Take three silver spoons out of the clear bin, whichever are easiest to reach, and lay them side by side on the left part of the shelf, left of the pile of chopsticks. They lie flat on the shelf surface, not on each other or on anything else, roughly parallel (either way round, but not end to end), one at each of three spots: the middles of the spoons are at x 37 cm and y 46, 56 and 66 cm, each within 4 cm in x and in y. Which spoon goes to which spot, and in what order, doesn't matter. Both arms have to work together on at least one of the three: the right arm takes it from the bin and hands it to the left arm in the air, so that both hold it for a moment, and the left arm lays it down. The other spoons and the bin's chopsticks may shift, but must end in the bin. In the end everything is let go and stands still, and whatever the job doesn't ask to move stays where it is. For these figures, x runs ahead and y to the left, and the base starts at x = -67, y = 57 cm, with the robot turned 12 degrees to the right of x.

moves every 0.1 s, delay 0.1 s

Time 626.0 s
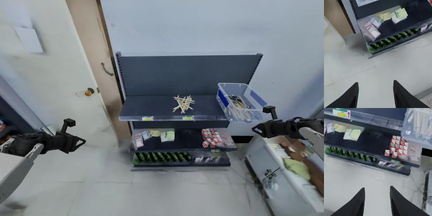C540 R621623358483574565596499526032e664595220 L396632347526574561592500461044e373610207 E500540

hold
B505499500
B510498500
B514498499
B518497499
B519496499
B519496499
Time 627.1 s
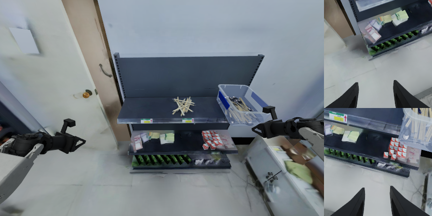C540 R627624359483574565596499526032e670596220 L402633347526574561592500461044e379610207 E500540

B520496499
B520496499
B519496499
B519495499
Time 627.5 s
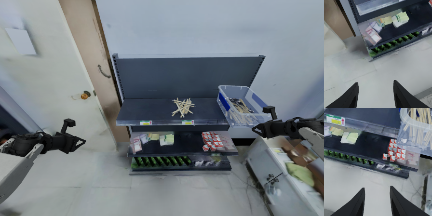C540 R622626360482574565596499527032e666598222 L398635348526574562592500461044e375612207 E500540

B519495499
B519495499
B520496499
B519496499
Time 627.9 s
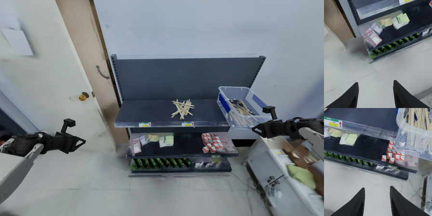C540 R623626357482574565596499527032e667597219 L399635343526574562592500462044e376612203 E500540

B519496499
B519496499
B519495499
B520495498
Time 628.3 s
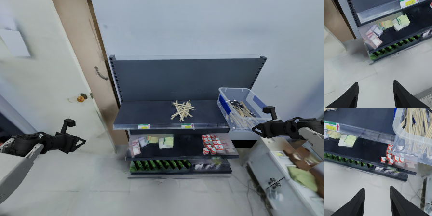C539 R623624364482574565596499527032e667596226 L399633351526574562592500462044e376611211 E500540

B520495498
B520496499
B519496499
B519496499
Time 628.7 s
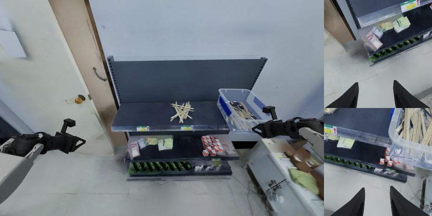C540 R619623359482574565596499527032e663595221 L395632345526574562592500462044e373609205 E500540

B519496499
B519496499
B519495499
B519495499
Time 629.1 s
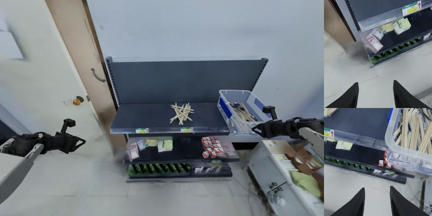C539 R624628360482574565596499527032e667600222 L399637347526574562592500462044e377615206 E500540

B519495499
B520496499
B520496499
B520496499
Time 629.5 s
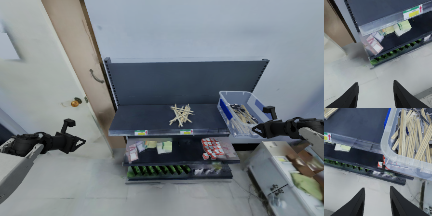C540 R619628354483574565596499526032e662599216 L394637343526574561592500461044e371614202 E500540

B519496499
B519496499
B519495499
B519495499
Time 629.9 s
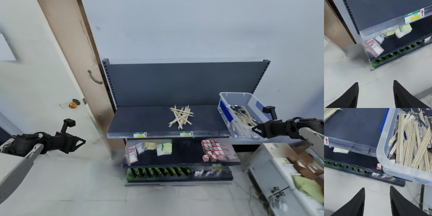C540 R623624358482574565596499527032e666596220 L398633346526574562592500461044e376611206 E500540

B519495498
B519496499
B519496499
B520496499
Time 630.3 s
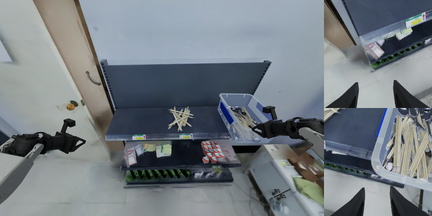C540 R623622358482574565596499527032e666594220 L398631346526574562592500461044e376608205 E500540

B520496499
B520495499
B520495499
B519495499
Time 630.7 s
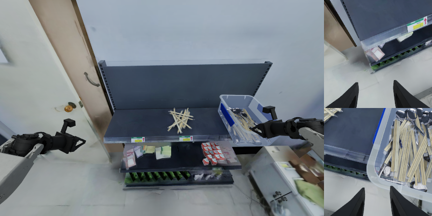C540 R623624361482574565596499527032e666595223 L398633348526574562592500462044e376610208 E500540

B519496499
B519496499
B519496498
B519496498
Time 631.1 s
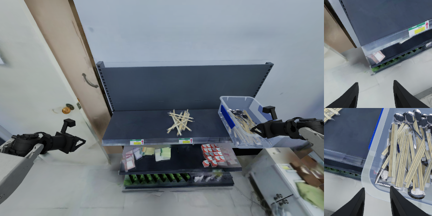C540 R625622354483574565597499526032e667594216 L400631344527574561592500461044e376608204 E500540

B519495499
B519495499
B519495499
B520496499
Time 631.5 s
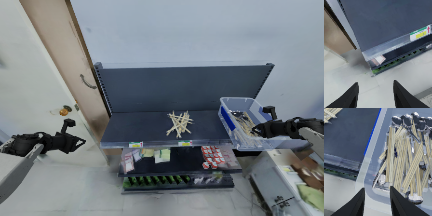C540 R621626357482574565596499527032e665598219 L397635345526574562592500462044e374612204 E500540

B520496499
B520496499
B520496499
B519496499
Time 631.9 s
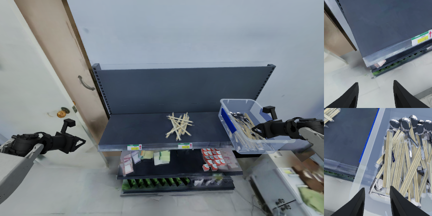C540 R621625359482574565596499527032e665597221 L396634345526574562593500462044e375611204 E500540

B519496499
B519495499
B519495499
B519495499
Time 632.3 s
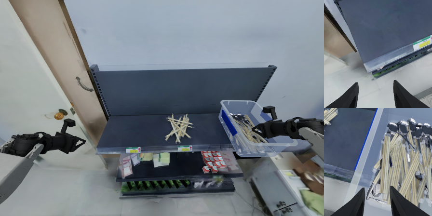C540 R621624359482574565596499528032e666596222 L397633344525574562593500463044e376611204 E500540

B519496499
B519496499
B519496499
B520496498
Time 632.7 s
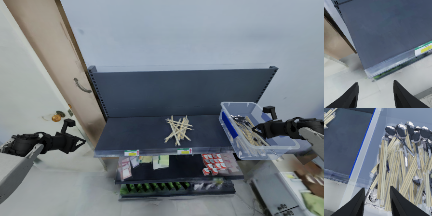C540 R621626360482574565596499527032e664598222 L397635348526574561592500461044e374612208 E500540

B520495498
B520495499
B519495499
B519496499
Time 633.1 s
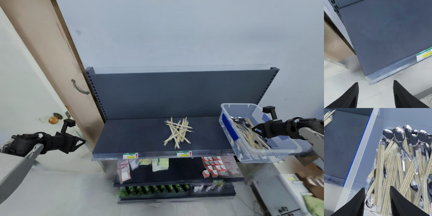C540 R621620353483574565597499525032e662592214 L396629344527574561592500460044e371606204 E500540

B519496499
B519496499
B515497499
B510497499
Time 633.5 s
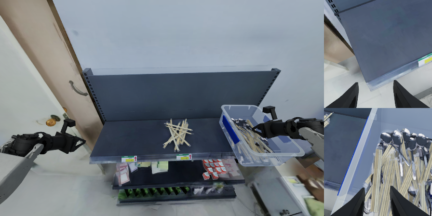C540 R619621361482574565596499527032e662593223 L394630348526574562592500462044e372607207 E500540

B505498500
hold
hold
hold
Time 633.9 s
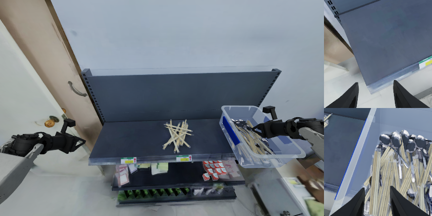C540 R619624355482574565596499527032e663596218 L395633342526574562592500462044e372610202 E500540

R506505508496499499500
R511511517493499499500
R524517534490499497500e504476543
R536520549487500495500e506459561
R540532551487500495500e501465563
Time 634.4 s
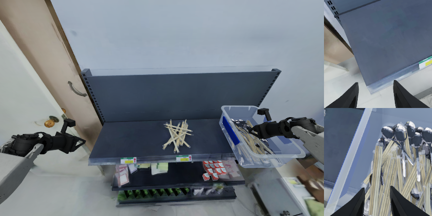C540 R619631358481579558596502529032e663595222 L395633342526574562592500462044e372610202 E500540

R546549553486500494500e495475565
R548557547487500495500e494480558
R548560544489501495500e494483553
R544556538491501495500e494484546
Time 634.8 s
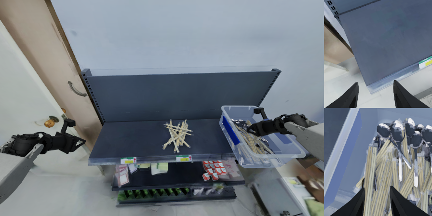C540 R623637363481583553595502530032e663592230 L395633342526574562592500462044e372610202 E500540

R539551533493501495500e495485540
R534540527495501496500e496487533
R529529522496501496500e497489526
R523517518498501497500e498491519
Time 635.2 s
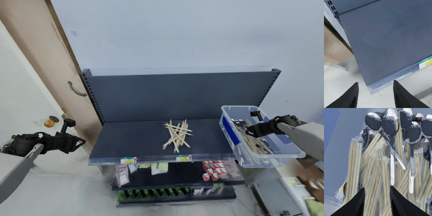C540 R629650369484587547595502530032e662590237 L395633342526574562592500462044e372610202 E500540

R516505514e499493513
R508495510
R502492507
R500497502
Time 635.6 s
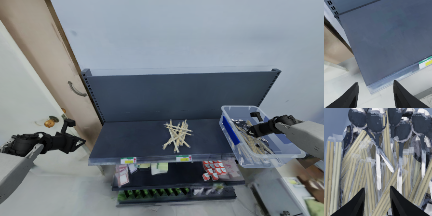C540 R634652372486587547596500528032e661588241 L395633342526574562592500462044e372610202 E500540

R500498501
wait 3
R500506506499498500489
R500513512498497499489
R500518514499498499491
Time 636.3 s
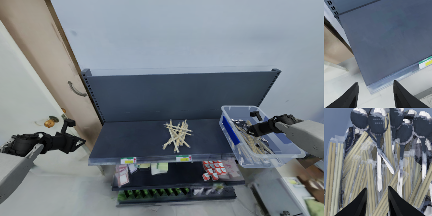C540 R634654374486588546595499531021e660589242 L395633342526574562592500462044e372610202 E500540

R496521510
R497516506e496499510
R499513502e499495507
R501503504
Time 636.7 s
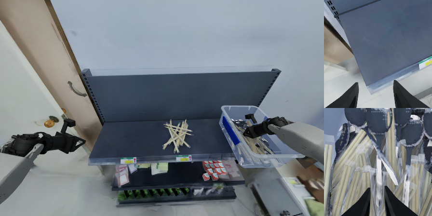C540 R632662376484588544594500533018e658591246 L395633342526574562592500462044e372610202 E500540

R502502505
R502505501
R501503499
R499502500
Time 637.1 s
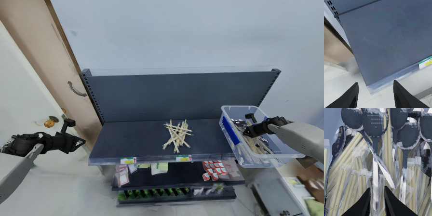C540 R633661377485588546595500532018e658590247 L395633342526574562592500462044e372610202 E500540

hold
hold
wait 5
R500503499498499500500
R500505499
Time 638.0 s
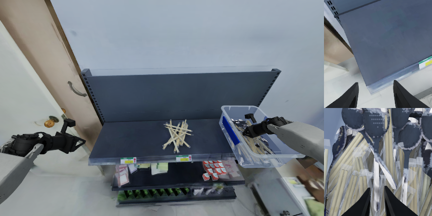C540 R633662377485588545595500532018e658590248 L395633342526574562592500462044e372610202 E500540

R500507500
R499506502
R499507502
R498509501e500496505
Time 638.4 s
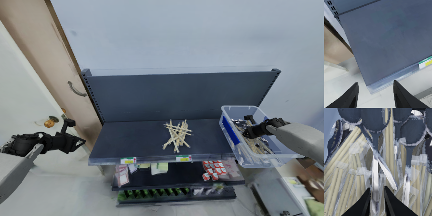C540 R633665377485589544595500533018e657591249 L395633342526574562592500462044e372610202 E500540

R498505501e501494504
R498498501
R498499501
hold
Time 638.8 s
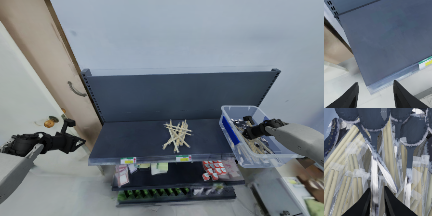C540 R633667377485589544594499533018e657590250 L395633342526574562592500462044e372610202 E500540

R498499500500500500482
R498499500500500500482
R499500500500500500494
R501500500500501500494
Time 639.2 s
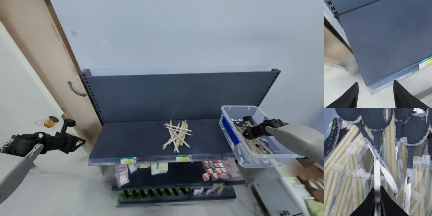C540 R633667377485589544594500533007e657590250 L395633342526574562592500462044e372610202 E500540

R500499500500501500494
hold
hold
hold
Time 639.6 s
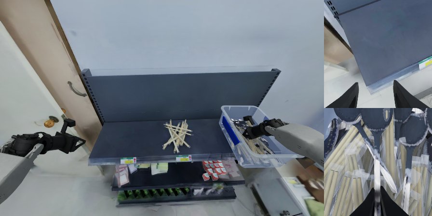C540 R634667378485589544595500532007e657590249 L395633342526574562592500462044e372610202 E500540

hold
R501494498502500501494 L510499503502502501500
R501487497505500502494 L521498505503505502500
R501480495507499502494 L538497507504509503500e490487509
R506477493507500502494 L551492510506512504500e487481514
R506466492505498501494 L558488512508515506500
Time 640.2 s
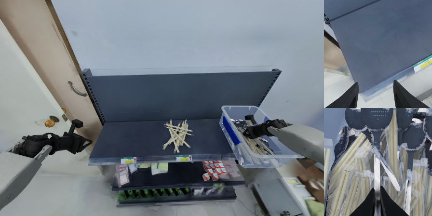C540 R632660376482584551595501533007e660587245 L408635344531573561588504452044e371609205 E500540

R507457490502495500494 L561484516510515507500
R506448491501493500494 L564484517510516506494
R508440495502493500494 L568484517509516506494e497492539
R500441487503490500494 L571482519510517506495e501495544
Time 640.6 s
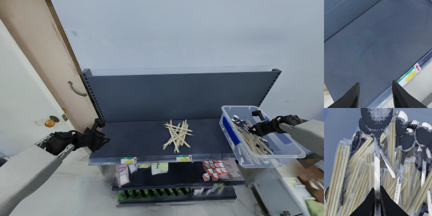C540 R634644372477584550591501541007e665578239 L431633348538569562576514437038e369606214 E500540

R492446479503487500494 L577481521512519508500e507501550
R480460469503483501494 L587480522513522508500e515509556
R474473466504482501494 L598481523514524509500e522514563
R476484470502485501494 L609480524515527509495e530518570
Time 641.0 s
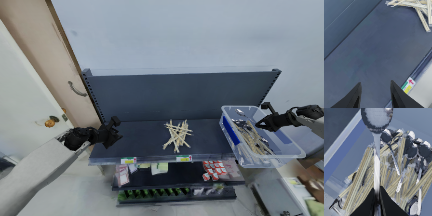C540 R628628364466581548582500557007e669570233 L444631352541567562567523430037e370606223 E500540

R482492477501489501494 L619479525516529509495e537520578
R492496490501494501494 L622478526517530510500e542519581
R498499497 L625477526517530510500e546517585
L615478524516527510500e545514579
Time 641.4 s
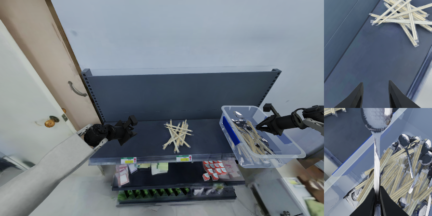C540 R622624356460580544574500567007e671565228 L464629355548565559553533422032e376610235 E500540

L604479522514525509500e542510573
L583480517512520507500e534506559
L561482513509515505500e526503544
L539485509506509503500e517501529
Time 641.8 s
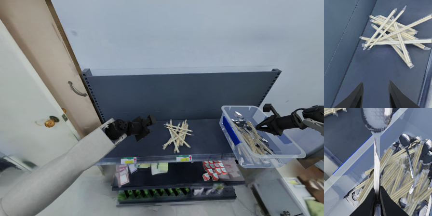C540 R622624356459580544574500567007e671565228 L486627359555563556535543417032e384614249 E500540

L516488506503503500500
L500495503
L496501501
L498501500
